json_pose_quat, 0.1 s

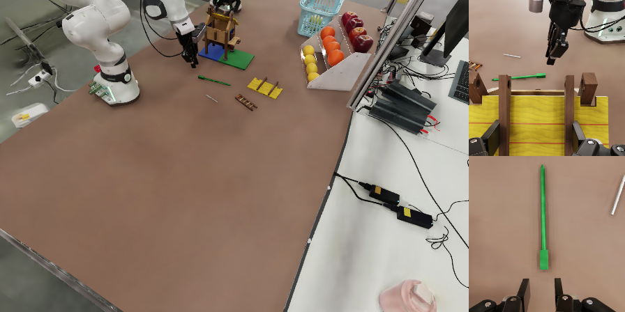R 202 -234 81, 26 5 -96, 20 -98 1, 28. L 192 51 202, 8 -80 -60, -100 -9 -1, 74. Camera 861 -1141 862, -23 53 -82, 88 47 6
{"right": {"position": [0.202, -0.234, 0.081], "rotation": [0.010, -0.986, -0.098, -0.133], "gripper": 0.028}, "left": {"position": [0.192, 0.051, 0.202], "rotation": [0.300, 0.656, -0.606, 0.336], "gripper": 0.074}}

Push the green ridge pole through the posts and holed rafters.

{"right": {"position": [0.203, -0.234, 0.078]}, "left": {"gripper": 0.062}}
